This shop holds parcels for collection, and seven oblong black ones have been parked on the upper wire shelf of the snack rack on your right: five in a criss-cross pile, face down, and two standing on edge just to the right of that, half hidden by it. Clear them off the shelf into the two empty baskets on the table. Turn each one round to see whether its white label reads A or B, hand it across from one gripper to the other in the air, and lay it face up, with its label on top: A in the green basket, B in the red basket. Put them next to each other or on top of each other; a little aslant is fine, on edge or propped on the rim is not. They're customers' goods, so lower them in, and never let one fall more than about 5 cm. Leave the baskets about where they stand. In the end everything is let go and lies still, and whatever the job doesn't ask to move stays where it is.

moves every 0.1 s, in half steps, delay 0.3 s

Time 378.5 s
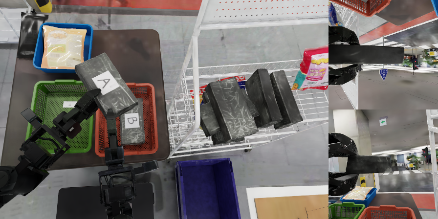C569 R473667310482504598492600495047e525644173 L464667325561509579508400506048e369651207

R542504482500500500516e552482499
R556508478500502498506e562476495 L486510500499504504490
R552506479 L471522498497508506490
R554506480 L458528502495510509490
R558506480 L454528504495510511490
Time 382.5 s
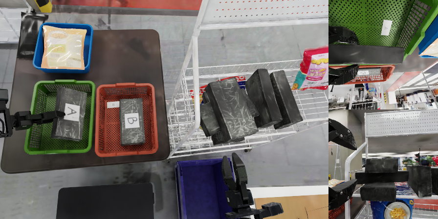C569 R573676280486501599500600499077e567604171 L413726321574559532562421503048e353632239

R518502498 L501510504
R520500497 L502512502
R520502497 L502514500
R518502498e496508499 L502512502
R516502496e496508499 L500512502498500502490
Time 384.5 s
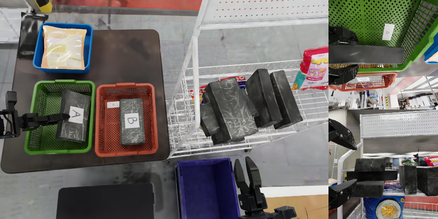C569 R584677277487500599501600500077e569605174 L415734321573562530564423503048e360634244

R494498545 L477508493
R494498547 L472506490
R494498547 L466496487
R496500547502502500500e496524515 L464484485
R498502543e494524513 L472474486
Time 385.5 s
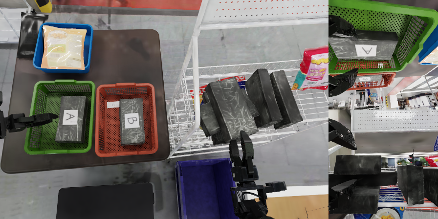C569 R583677299493500600501600500077e568613180 L405729318572562530565424503073e352631240

R500500500498500500460 L495486495
R500500500500500500460 L495488497
R500502500500500502460 L495490495
R500500500500500500460 L495490495
R500500500500500500460 L495492495
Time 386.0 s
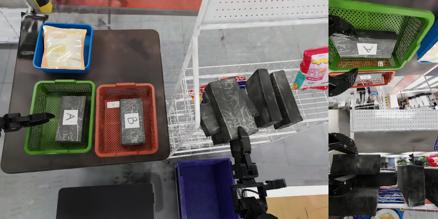C569 R583677301493500600501600500048e568614181 L404726318572562530564424503073e348629238

L497496496
hold
L501502496
L501502496
hold
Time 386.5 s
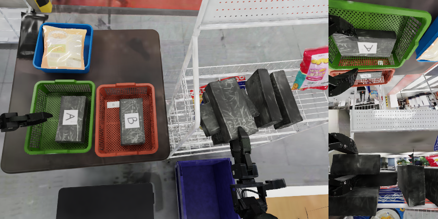C569 R583677301493500600500600500048e568614181 L403724318572562530564424503073e346628237

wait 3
R499476490504502499490 L506494497500500498506
R499452478508502501490 L510486497499498496506
R496436470512500500490 L512484496501498496505
R494432469512500500490 L509484495
R490438473510500501490 L509486495
R482440474510500501490 L510484497502498498500
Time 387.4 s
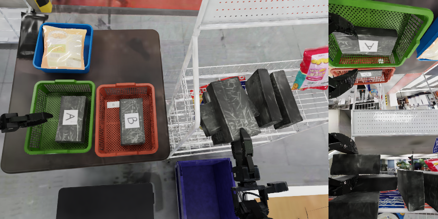C569 R583671298494497600500600503048e568611178 L404722317573561530563423503077e345628235

R474436473512498500490 L512484498
R472434472512498500490 L511484494501498496500
R462442475512498500490e470490456 L514480496
R449448479510496501490e468494458 L513482494501498496500
R445452481510496501490 L516480496501496496500
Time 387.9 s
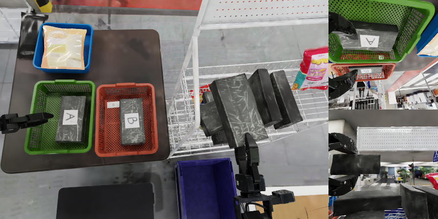C569 R579656291493487599499599513048e564605168 L407718316574559532562421503078e343628232

R438460488508494497490 L521472491501496494500
R432472493506494497490 L527462488501496492500
R429478496504494497490 L529458488503496492500
R449486495 L521472489501496496500
R447492499502496500490 L523472489501496496500
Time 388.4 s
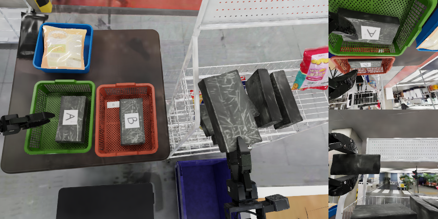C569 R566645286489479597500598521048e558603159 L412712314576555535558418504078e340627227

R436498503501496496490 L527462488503496492500
R424498506501494496490 L532456485503496492500
R452496505 L519476489
R455500508502498498490e479522493 L521472489501498494500
R441508510501498494490e475530493 L525464492501494492500
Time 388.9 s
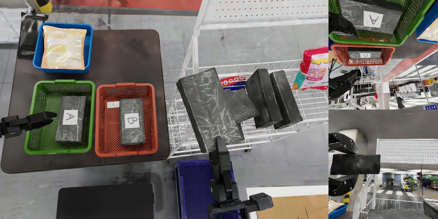C569 R550644286484479597503598521048e554604156 L418702312577550539552415504078e337626221

R427504512501494496490 L533456487501494492500e498506470
R455500508 L523474489501498494500e501506480
R463502509502498498490 L519476493501498494500
R455508512501498494490 L522470495501496494500
R445508514501498494490 L527464490501496494500
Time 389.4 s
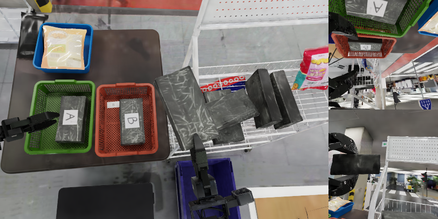C569 R536646288480480596506598521048e550609155 L424693309579545542548412505078e335626216

R447510513499498494490 L525466489501496494500
R448512515499498494490 L525466489503496492500
R448510515501498492490 L525468489503496492500
R448510517501498492490 L527468488501496494500
R448512517501498492490 L525466489501496494500
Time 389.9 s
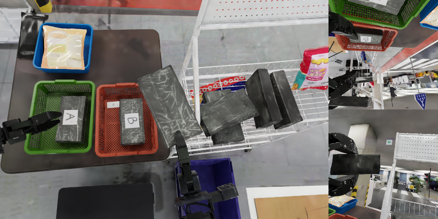C569 R524650291477483596511597520048e547614156 L430685308579540546542410506078e335626212

R450512517501498492490 L525466490501496494500
R450516517501498492490 L525468490501496494500
R452516517501498490490e471534510 L525468490501496492500
R450516517501498490490 L523470491501498494500
R452516519501498490490 L523472491501498494500
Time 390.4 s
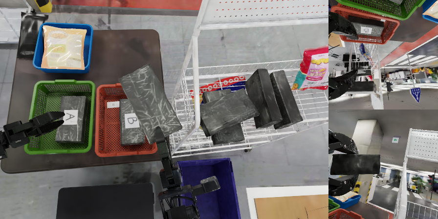C569 R512654294473485595519596520048e543621158 L436678306580535549537407506078e334626209

R452516519501498490490 L521470493503496494500e508512485
R452516519501498490490 L521472491501496494500
R452518519501498490490 L521474493501496494500
R452518519502498488490 L519474493501498494500
R452518519502498488490e494526527 L519476493501498496500
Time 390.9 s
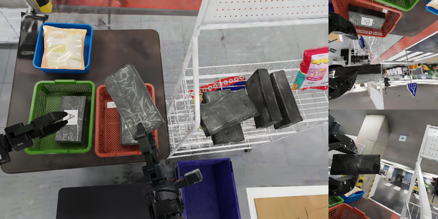C569 R499659298470489595529594520048e537629161 L441670304580530552532405505078e335627206

R456516518501498490490e500522528 L516478496501498496500
R459512514501498492490 L515482494
R467508511501498494490 L510488499502498498500
R483502508 L506492499
R487502508502500498490 L506494499
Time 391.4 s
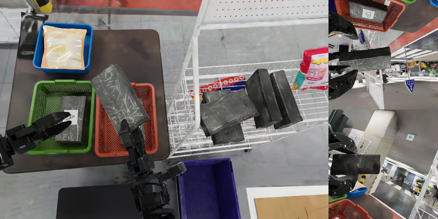C569 R486665303466493594539590521048e533636166 L446663302580526554528404505078e336629203

R485504508501500496490e510508517 L504494499500498498500
R485502506e515506518 L504492499
R485500506501498496490 L506494499
R487502506 L504494501
R489502506 L504494499
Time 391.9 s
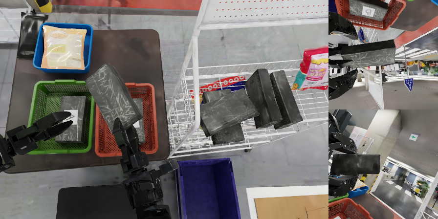C569 R481667304465494594543588521048e532638169 L447662302580525555527404505078e337629203

R489502506502500498490 L504494499502498498500
R493500505 L502496500
R499496504516502457490e508504511 L502498500
R500496502533506415490e510504515
R500494502539506404490
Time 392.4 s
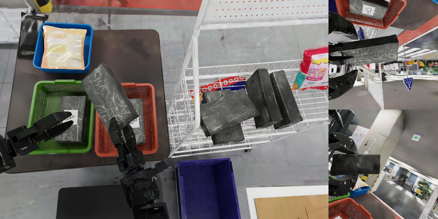C569 R478669305464495593545587522048e533640171 L448660301580524556526403505078e337630202

R498498500537506406490
R503498504537506406490
R507496505539506404490
R507494505539506404490
R506492503539506404490
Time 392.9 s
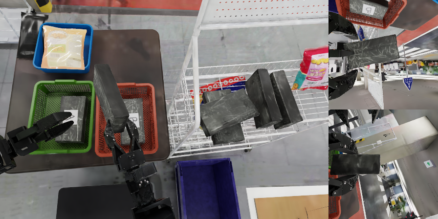C569 R477669305464495593591522536048e534641174 L448660301580524556525403505078e337630202

R504488501539506406490
R504490501539506406490
R502490502539506406490
R500490500537506406490
R498490498521504449490
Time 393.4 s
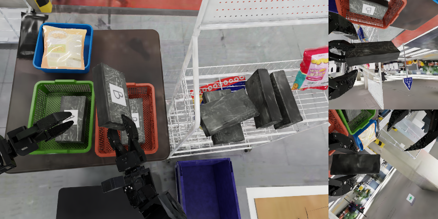C569 R477670305464495593568430523048e538639175 L448660301580524556525403505078e337630202

R498490498507502489490
R498494500
R498494498
R498494498
R500494500
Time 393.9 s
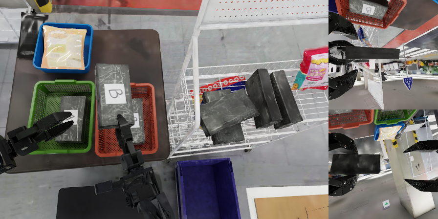C569 R478669306465495593525403504048e539638174 L448660301580524556525403505078e337630202

R500496500
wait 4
L518506512
L533512522
L542514527
L542514528
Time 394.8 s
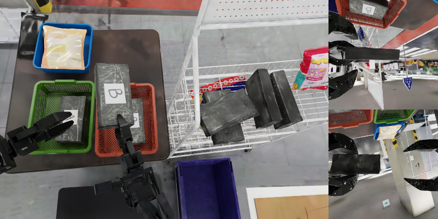C569 R478668305465494593525403504048e538638174 L449660302579524556525403505078e338631202

L542514528
L542516528502502500500
L540514527
L534510524
L529508518
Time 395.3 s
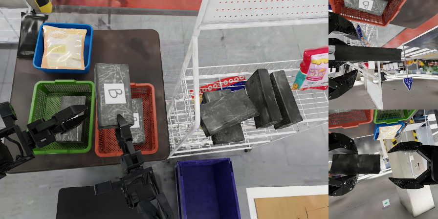C569 R478668305465494593525403504048e538638174 L459663309580523556525403504078e347639208

L515508508
L511508507
L511510509
L513508508
L513508506
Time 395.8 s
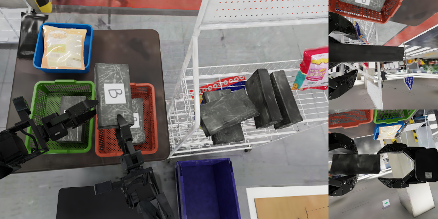C569 R478668305465494593525403504048e538638174 L466665313580522556525403503078e354643213

L511506507
L511506507
L509508507
L506508503498500500460
L502506502498500500460
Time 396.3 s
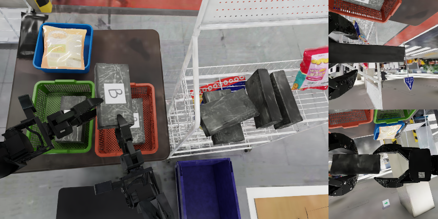C569 R478668305465494593525403504048e538638174 L469666315580522556525403503078e357644215

L500504500500500500460
L500504500500500500460
L502502500500500500460
L502502498500500500460
L500502498500500500460
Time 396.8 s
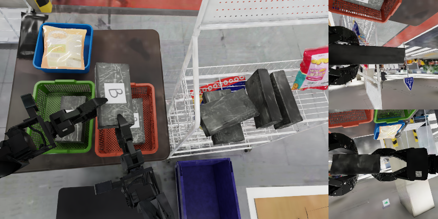C569 R478668306465494593525403503048e538638174 L470666316580523556525403504048e358645216

hold
R498500498498498500533
R498500498498498500533
R518504485500502500530
R537512473500506500515
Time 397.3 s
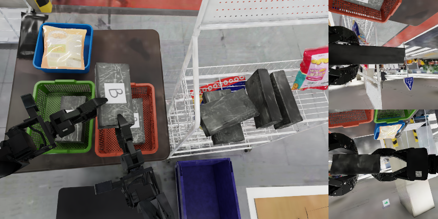C569 R478668306465494593525403504049e539638173 L470667316580523556525403504048e358645216

R546518465500508498505
R548516467499508496500
R550518469497510496500 L506518501499502506490
R553518473497512496500 L512538502500502512490
R553516475499514496500 L517548504500502514490
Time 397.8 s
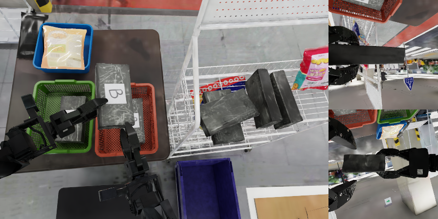C569 R484669300468493594526403502080e540634169 L470667316580523556525403504048e358645216

R555516476499516496500 L516548502500502512490
R556520478497518494500 L517546504500502512490
R556520482497520494500 L517548504500504512490
R556520484497522494500 L517546504502504512490
R557520486499524492500 L515548504502502512490
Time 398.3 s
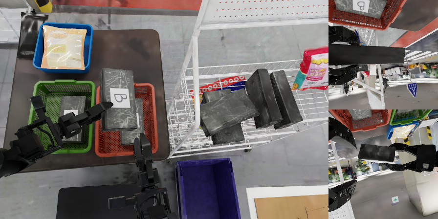C569 R497673293479494598523403499080e540629163 L472677316578531554535406503048e361646218

R557520488499526492500 L514548502499502510490
R557520490497528494500 L514548502497502510490
R557520492497528494500 L513546504499502510490
R557520492497528492500e484510504 L514546502499504508490
R560520496497530492500e491516511 L514548502499504508490
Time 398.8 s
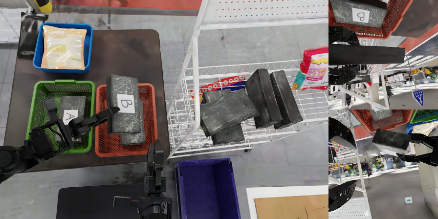C569 R511677290500496600517402496080e533629158 L476690316576539552545411502048e366647222

R552518499497530494500 L513548504499502508490e529508506
R552518499495532495500 L512548502497500506490e531508506
R554518499495530493500e481526521 L510548503497500506490
R554518499497530494500e494528529 L508550503497502506490
R551518501497530494500 L511548505497502506490
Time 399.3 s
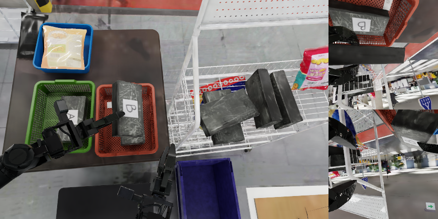C569 R525682288524498597510401495080e526632158 L479702317574545550552414501048e371648225

R546516500495528495500 L511544505499500506490
R542514500495524497500e494524531 L510536503
R536510499497520496500e511522533 L508528501498500502490
R515502506498510498500 L503516504
R512506502498508498500 L503512504
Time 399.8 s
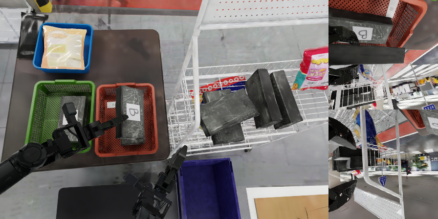C569 R540687286552500585503400498080e519639164 L481715317571551549556417504048e377649227

R518506501498510498500e515512522 L505514503500500502490
R520506501498510498500e522512525 L504516501
R513500506500506498500 L505510503
R512502502500508500500 L505510503498500502490e500494516
R514506500498510500500 L503510504e500494518
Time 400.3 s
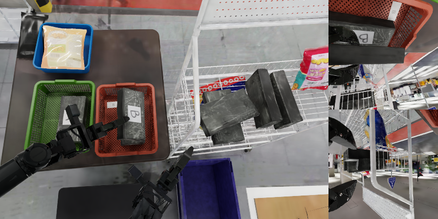C569 R545689286561501579501400500080e520642169 L481720317571552548557418504048e380649229

R516504500498510498500e515510524 L502510502
R512502500e527506522 L500508502
R503496508 L502504502
R501498504 L503498504
hold
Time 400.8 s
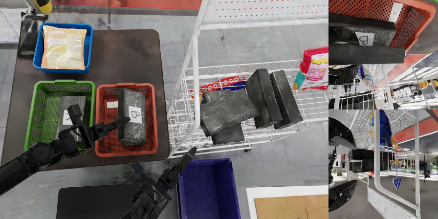C569 R549690285567501574500400501080e521644173 L482723317570553547558419505048e381649231

hold
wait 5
R512500513 L500500500500500500526
R524500527 L500500498500500500526
R531498534 L492504497500500500523
R531500534 L485510494500500500511
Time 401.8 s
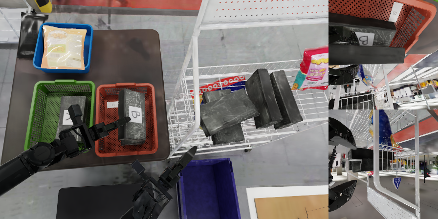C569 R549690286567501574500400501080e524645175 L482723317570553548558419505049e381649231

R531500534e529506532 L477516491
R531500534502500500500e529506534 L472518488
R529496536 L465506481
R529500534 L462492477
R528498530 L467480478e453492484
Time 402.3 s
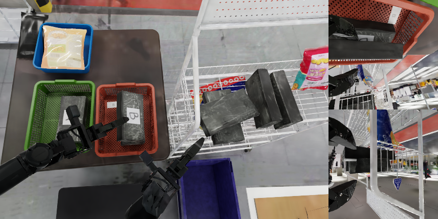C569 R557690294567501574501400501080e529646181 L479724317570553548558419505073e379648230

R524500525 L473476483e460492487
R519500522502502498500 L484478484
R512500513 L490488489
R505500503500500500460 L491492493
R502504498500500500460e508498503 L491490495
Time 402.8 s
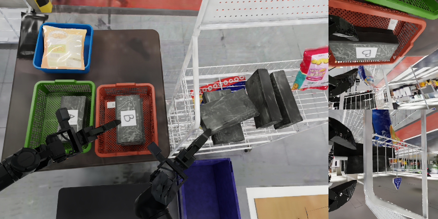C569 R563690302567500574500400500080e533647187 L472721313570553548558419505073e370647227

R502502498500500500460 L493488495
R498500500500500500460 L493488495
R498502500500500500460 L491490495
R498502498500500500460 L491490495
R500502500500500500460 L493492495
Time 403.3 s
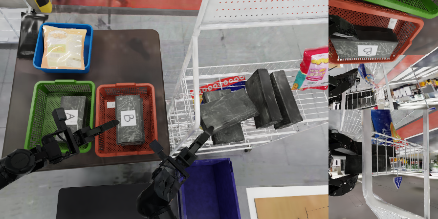C569 R564689303568499574500400499048e534648189 L471717312570553548558419504073e368647225

L495496497
L496500499
L496502499
L496502499
hold
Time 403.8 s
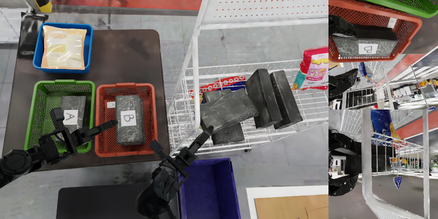C569 R564690303568499574500400499048e533648189 L470715311570553548558419504073e366646224

hold
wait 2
R503474494500502500490 L498496498500500500506
R507450489502504498490 L496490499502498498506
R508428485505504495490 L496488499502498498505
R510422484505502495490 L496490499502498498500
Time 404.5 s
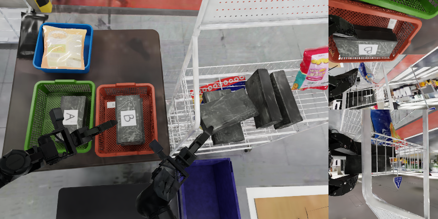C569 R564690303568499574500400499048e534648189 L470715311570553548558419505073e365646224

R510428486505502495490 L496490501
R510428486505500495490 L494490499502498498500
R510424483506498497490 L494488499501498496500
R509420481505496495490e519474465 L494488499
R501420480507494495490e517472459 L494486499501496496500
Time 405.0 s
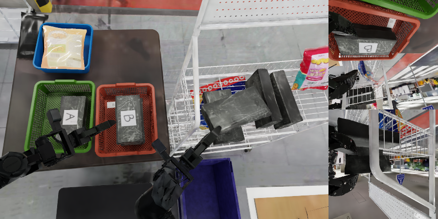C569 R567676300570497571498400498048e538644186 L469713310570552549557418505079e364646223

R495426476508492497490 L494486501501496496500
R493424477505490495490 L495488497
R477428477505486495490 L494484499501496496500
R459436479508484497490e506462453 L494484499503496495500
R451444481506482499490e497466452 L495488495501498496500
